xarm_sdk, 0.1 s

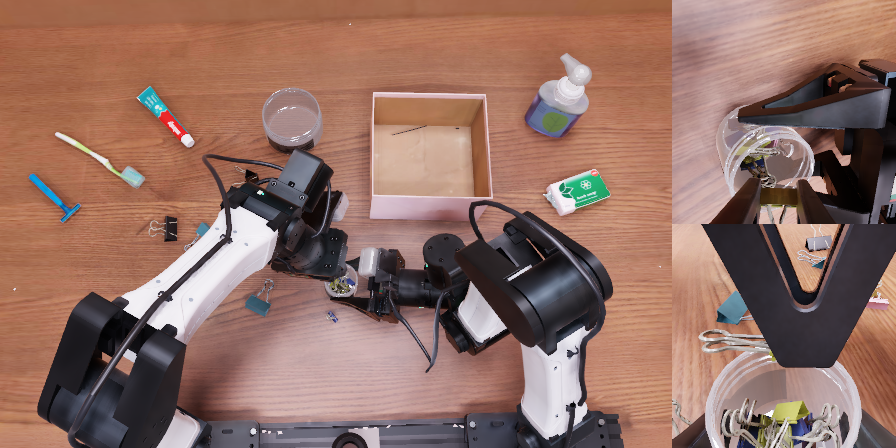R 235 21 31, 17 94 -30, 98 -18 -1, 50. L 244 35 85, -7 -42 -91, -23 -88 42, 18. Camera 25 32 908, 33 0 -94, -3 -100 -1
right.set_servo_cartesian([234.8, 21.0, 30.6, -177.5, -72.4, 77.4])
right.set_gripper_position(467)
left.set_servo_cartesian([243.7, 34.8, 85.0, 155.1, -1.8, -13.7])
left.set_gripper_position(165)

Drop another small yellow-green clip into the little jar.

right.set_servo_cartesian([234.7, 20.9, 30.6, -177.5, -72.4, 77.4])
right.set_gripper_position(416)
left.set_servo_cartesian([243.1, 33.4, 80.1, 154.6, -0.9, -14.1])
left.set_gripper_position(111)
